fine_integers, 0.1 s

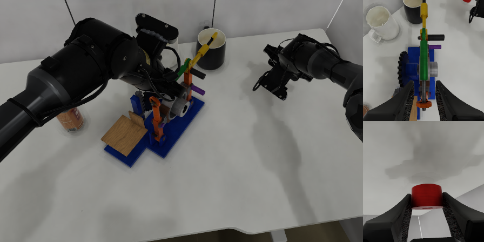R 545 -324 53, 51 -27 -82, 66 73 17, 42. L 384 24 228, 40 -30 -87, -62 -79 -1, 29. Camera 24 15 687, 50 -4 -86, -8 -100 0
54533,-32419,5339,9642,23359,-761,4168,38406,2430,22774,27328,-9530,7329,2914

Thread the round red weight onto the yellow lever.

51541,-31375,4615,12193,23518,660,0,38401,2432,22765,27338,-9537,7311,2918
